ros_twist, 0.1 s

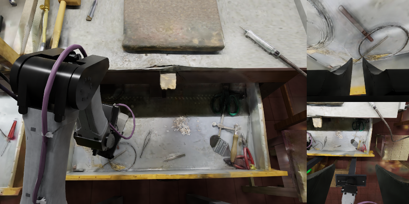R 275 -272 317, 49 1 -87, 1 -100 0, 87. L 206 194 -226, 12 1 -99, -39 -92 -6, 21. Camera 100 43 531, 37 -3 -93, -2 -100 2

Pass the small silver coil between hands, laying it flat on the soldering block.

right_twist: {linear: {x: 0.000, y: 0.000, z: 0.000}, angular: {x: 0.00, y: 0.00, z: 0.00}}
right_gripper: {position: 0.087}
left_twist: {linear: {x: 0.009, y: 0.002, z: -0.054}, angular: {x: 0.00, y: 0.00, z: 0.00}}
left_gripper: {position: 0.021}
